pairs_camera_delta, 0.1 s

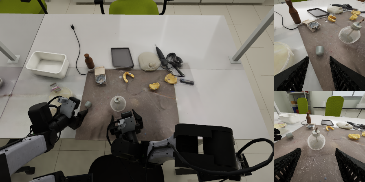R -59 104 698, -28 -72 64, 96 -25 14, 90. L -250 81 721, 41 -36 84, 87 43 -24, 56. Camera 714, 0 -47 -88

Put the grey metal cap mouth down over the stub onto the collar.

R: position x=+0 y=+1 z=+2 rotation rx=+0.0 ry=+0.3 rz=-0.2 grip=+1 | L: position x=-1 y=+2 z=+1 rotation rx=-0.2 ry=-0.4 rz=+0.0 grip=+1
